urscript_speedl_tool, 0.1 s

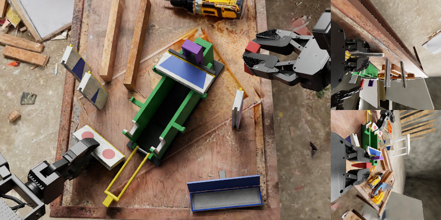R 64 686 362, -75 42 51, 56 0 83, 22. L -313 821 201, 54 55 64, 35 -84 42, 15. Camera 849, -16 93 33, 99 17 0

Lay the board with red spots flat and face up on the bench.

speedl(in_tool([0.000, 0.000, 0.000, 0.00, 0.00, 0.00]), a=5) # right
rq_move(237) # right
speedl(in_tool([-0.009, -0.006, 0.002, 0.00, 0.00, 0.00]), a=5) # left
rq_move(161) # left
